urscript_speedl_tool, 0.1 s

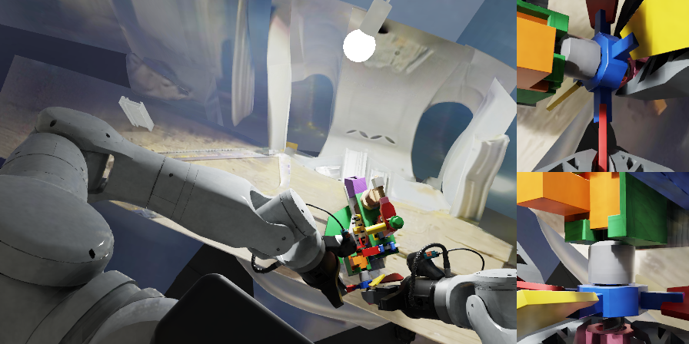R 217 874 55, -58 80 13, 81 55 19, 22. L 158 867 66, 51 80 -32, 25 -49 -83, 3. Camera 972, 0 94 33, 100 0 0

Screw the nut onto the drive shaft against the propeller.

speedl(in_tool([0.001, 0.008, 0.006, 1.28, 0.01, 0.35]), a=5) # right
rq_move(255) # right
speedl(in_tool([-0.004, 0.010, 0.000, 0.00, 0.00, 0.00]), a=5) # left
rq_move(255) # left
